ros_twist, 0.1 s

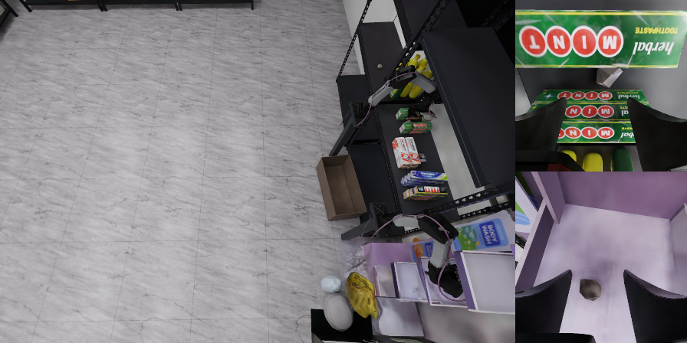R 279 -724 75, 94 2 -33, 5 -100 8, 66. L 346 315 84, 3 -31 -95, -100 0 -3, 79. Camera -775 -710 1487, 0 40 -92, 100 -1 0

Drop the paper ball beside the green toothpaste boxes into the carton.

right_twist: {linear: {x: 0.019, y: 0.002, z: -0.038}, angular: {x: 0.05, y: 0.04, z: -0.01}}
right_gripper: {position: 0.066}
left_twist: {linear: {x: -0.020, y: -0.002, z: -0.125}, angular: {x: 0.05, y: 0.05, z: 0.00}}
left_gripper: {position: 0.078}
